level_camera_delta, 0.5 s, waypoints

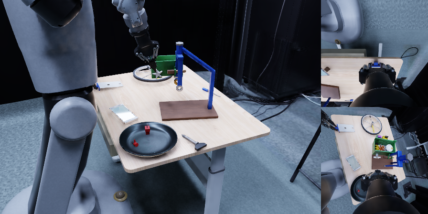R -21 404 991, 28 93 24, 94 -31 9, 0. L -342 614 1302, 39 91 15, -38 1 92, 39. Camera 628, 0 49 87, 100 1 0

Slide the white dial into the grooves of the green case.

R500500500501501500500 L500501501500501500469
